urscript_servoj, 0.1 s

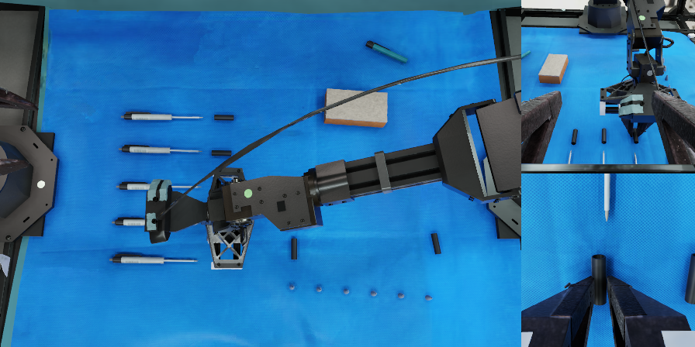R joints 8 40 -19 -2 59 8, -72 77 11, -1 16 -99, 100 1 0, 8. L joints 1 -89 68 -3 25 1, -5 286 289, -2 -100 -6, -100 1 4, 63. Camera -167 20 769, 24 -1 -97, 0 -100 1
servoj([0.1390, 0.7039, -0.3322, -0.0266, 1.0274, 0.1343]) # right
rq_move(222) # right
servoj([0.0103, -1.5494, 1.1822, -0.0605, 0.4391, 0.0113]) # left
rq_move(0) # left

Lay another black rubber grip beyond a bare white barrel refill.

servoj([0.1296, 0.6998, -0.3356, -0.0262, 1.0194, 0.1293]) # right
rq_move(255) # right
